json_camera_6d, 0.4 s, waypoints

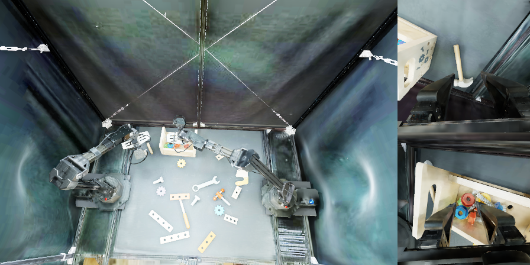R -155 49 1287, -48 12 87, 87 0 49, 40. L -330 71 1235, 4 37 93, -91 39 -12, 52. Camera 1246, 2 -44 -90
{"right": {"position": [-0.155, 0.049, 1.287], "rotation": [-0.062, -0.993, 0.103, 0.873, -0.004, 0.487], "gripper": 0.040}, "left": {"position": [-0.330, 0.071, 1.235], "rotation": [0.410, 0.843, -0.348, -0.911, 0.394, -0.120], "gripper": 0.052}}

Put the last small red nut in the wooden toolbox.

{"right": {"position": [-0.155, 0.008, 1.201], "rotation": [-0.023, -0.999, 0.038, 0.825, 0.003, 0.565], "gripper": 0.052}, "left": {"position": [-0.330, 0.071, 1.235], "rotation": [0.411, 0.843, -0.348, -0.911, 0.395, -0.119], "gripper": 0.052}}
